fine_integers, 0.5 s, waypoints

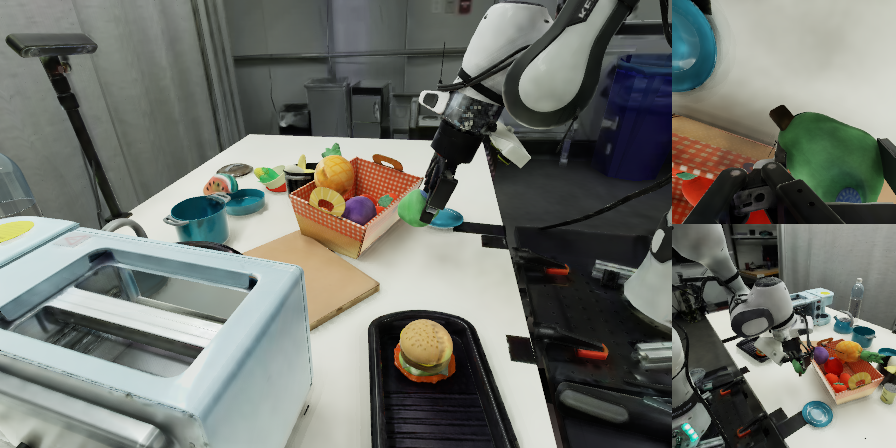R 400 -63 101, 31 2 -95, -10 99 -1, 66. Camera 386 580 431, 24 -84 -49, -97 -26 -4
39962,-6254,10105,-1475,28262,103,6625

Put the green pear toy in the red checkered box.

42220,-10826,18105,-5825,27882,-1379,2591
